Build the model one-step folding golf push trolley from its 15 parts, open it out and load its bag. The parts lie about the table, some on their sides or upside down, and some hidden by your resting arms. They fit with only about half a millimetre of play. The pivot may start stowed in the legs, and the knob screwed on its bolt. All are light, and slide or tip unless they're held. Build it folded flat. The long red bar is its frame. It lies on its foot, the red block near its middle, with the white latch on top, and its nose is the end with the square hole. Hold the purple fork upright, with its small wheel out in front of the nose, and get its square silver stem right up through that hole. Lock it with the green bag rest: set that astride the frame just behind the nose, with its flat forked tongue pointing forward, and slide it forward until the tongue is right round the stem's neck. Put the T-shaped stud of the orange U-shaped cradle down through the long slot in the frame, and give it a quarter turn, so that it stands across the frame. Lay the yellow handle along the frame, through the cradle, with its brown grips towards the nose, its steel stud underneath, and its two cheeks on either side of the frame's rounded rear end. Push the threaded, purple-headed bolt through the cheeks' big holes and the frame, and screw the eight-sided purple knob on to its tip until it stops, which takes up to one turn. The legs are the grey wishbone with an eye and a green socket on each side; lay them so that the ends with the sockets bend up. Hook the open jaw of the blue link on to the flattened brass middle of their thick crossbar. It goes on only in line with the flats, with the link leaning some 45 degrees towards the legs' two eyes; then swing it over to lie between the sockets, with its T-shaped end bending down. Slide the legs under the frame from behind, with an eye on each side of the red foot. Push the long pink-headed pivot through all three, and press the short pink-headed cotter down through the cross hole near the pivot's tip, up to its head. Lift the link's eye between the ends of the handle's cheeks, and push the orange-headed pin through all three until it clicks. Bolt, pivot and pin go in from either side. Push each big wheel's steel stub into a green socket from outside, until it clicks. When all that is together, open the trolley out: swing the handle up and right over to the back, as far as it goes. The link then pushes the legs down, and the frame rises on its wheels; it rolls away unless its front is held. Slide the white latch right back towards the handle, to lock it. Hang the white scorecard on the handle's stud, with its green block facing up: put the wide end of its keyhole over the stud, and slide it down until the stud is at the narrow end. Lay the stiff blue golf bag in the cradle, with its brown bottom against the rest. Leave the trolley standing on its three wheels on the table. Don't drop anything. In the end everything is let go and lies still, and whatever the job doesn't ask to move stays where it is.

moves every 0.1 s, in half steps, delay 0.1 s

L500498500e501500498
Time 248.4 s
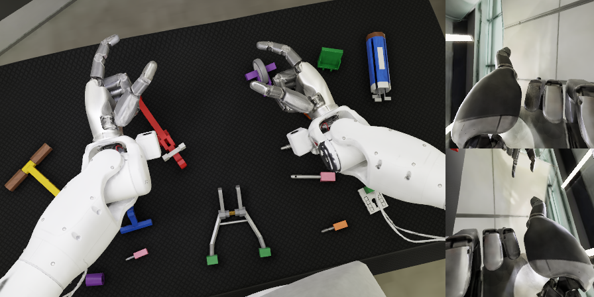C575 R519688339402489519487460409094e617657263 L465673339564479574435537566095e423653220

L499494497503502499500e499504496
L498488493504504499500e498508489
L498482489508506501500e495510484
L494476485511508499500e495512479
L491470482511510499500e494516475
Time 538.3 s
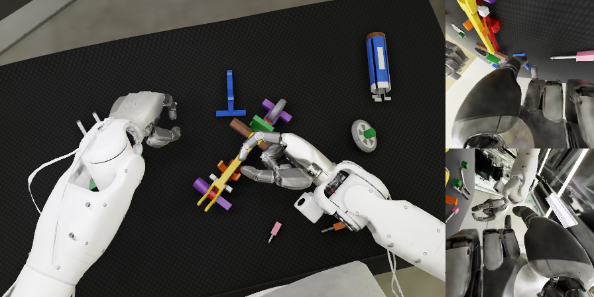C575 R512688295402496480520474405012e625678232 L477711322540591507473504596017e428664216

L479518482505492498500e497522465
L463526472507488498500e497530448
L448530465506484500500e495532435
L435532456508482503500e496530425
L423530448510480508500e496526414
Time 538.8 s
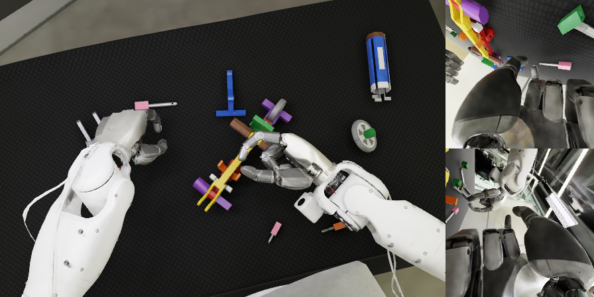C575 R512688295402496480520474405012e625678232 L465717314539590518461498592017e427670203

L413528440509478511500e495518410
L408524436508480513500e497510410
L408516435509482516500e496502414
L414508437508484520500e498494421
L424502444506488519500e498490432
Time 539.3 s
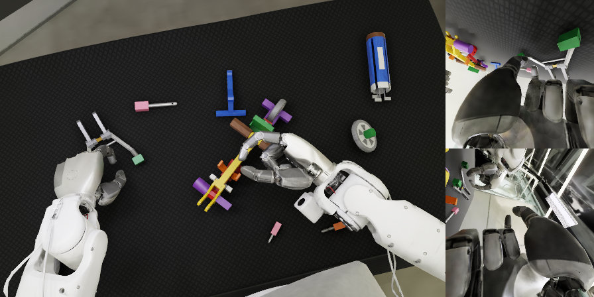C575 R512688295402496480520474405012e625678232 L441722298521592532447483583017e426673181

L439496451505492516500e497488446
L455496463504494514500e497488459
L476498479501496509500e499492478
L492498493e501498492
hold
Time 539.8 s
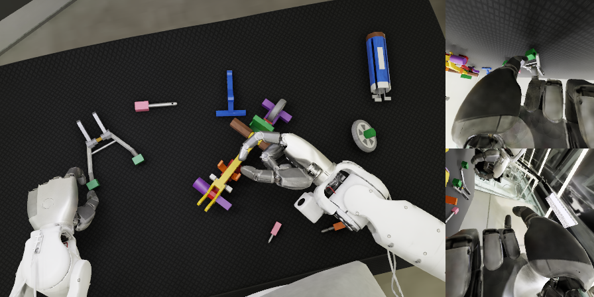C575 R512688295402496480520474405012e625678232 L431721290509593536445475579017e426671171

hold
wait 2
L501508503500500500510
L501516504500500500510
L502516507500500500505
L501516509
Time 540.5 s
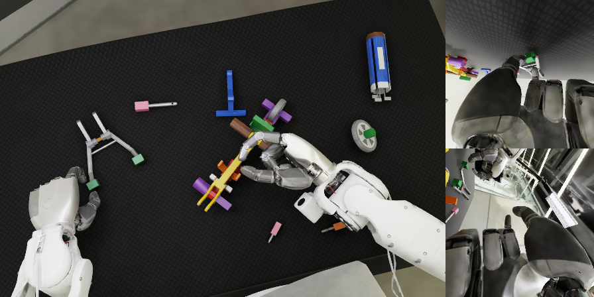C575 R512688295402496480520474405012e625678232 L431723291509593535445475579025e426672172

L501516509
L504514508
L504514508e494496511
L501514509e492494512
L498508506
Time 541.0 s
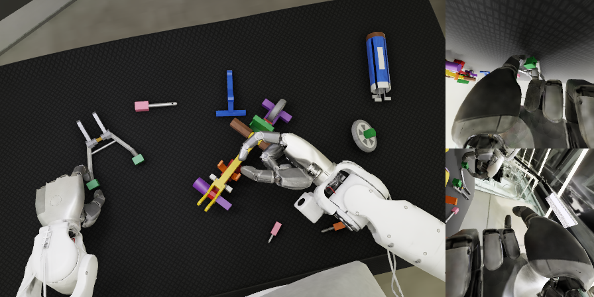C575 R512688295402496480520474405012e625678232 L432728293509593535445475580025e427673174

hold
hold
L500498500500500500474
L500498500500500500474
L500500500500500500489
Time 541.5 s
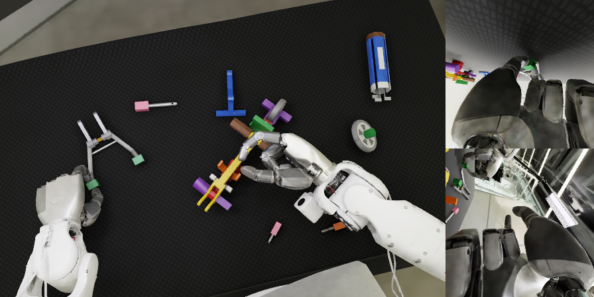C575 R512688295402496480520474405012e625678232 L432728293509593535445475580014e427672175

L500500500501500498489
L500500500500500500489
L500488500
L500476500
L500476500
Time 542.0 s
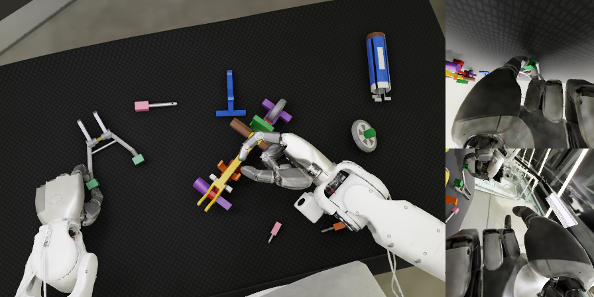C575 R512688295402496480520474405012e625678232 L432726293509593535445475580014e426672174

L500476500
L498474499
L498478499
L500490500
hold
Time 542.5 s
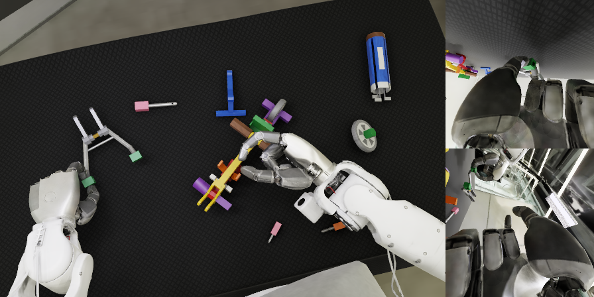C575 R512688295402496480520474405012e624678232 L432720293509593535445475580014e425670174

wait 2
R496500501503500499500e497502503
R484502497507496498500e492502512
R469502491510492495500e485500525
R454500486518488491500e479498535
R444502485524486487500e474496546
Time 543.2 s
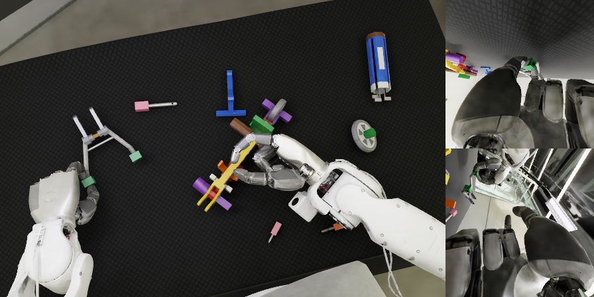C575 R505689293403502475525481405012e622677237 L432720293509593535445475580014e424670174

R435504480529482484500e468490555
R430508476536480483500e463484564
R431510474543478481500e461476569
R434514475548474478500e458468574
R441520482553472476500e455456575
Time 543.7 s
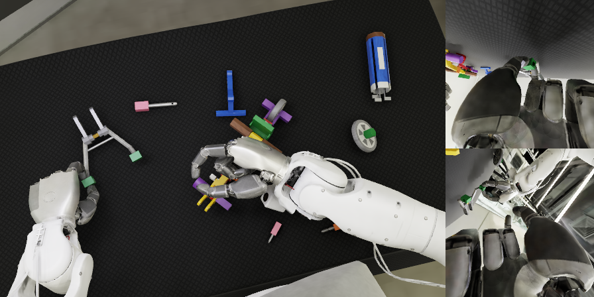C575 R487692286413531462543509410012e612671253 L432720293509593535445475580014e424670174

R451528489560472472500e455446575
R464534500565472470500e456434574
R480538516566472468500e456424567
R496538537569472467500e458416560
R514536558571474465500e461410552
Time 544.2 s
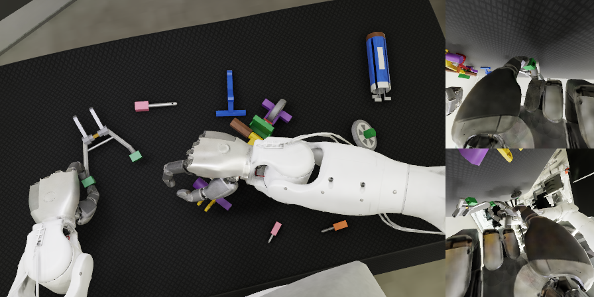C575 R480703288439575475572538441012e601654271 L432720293509593535445475580014e424670174

R528528577571474465500e464404543
R543516597571476465500e467402533
R553500609567478464500e473404524
R560484616563482465500e476408515
R562470614558484467500e480414508
